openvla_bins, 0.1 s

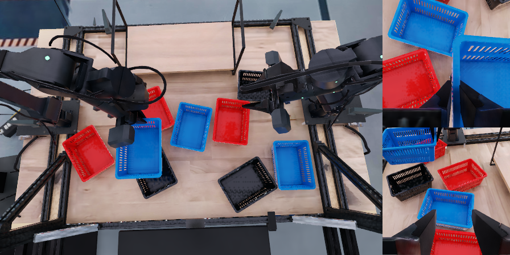R 137 -70 536, -83 16 53, 2 -95 31, 34. L -131 -20 583, 46 35 81, 4 91 -41, 5. Camera 765, -1 -25 -97

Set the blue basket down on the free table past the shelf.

124 129 126 132 134 126 107 134 119 129 128 128 128 0
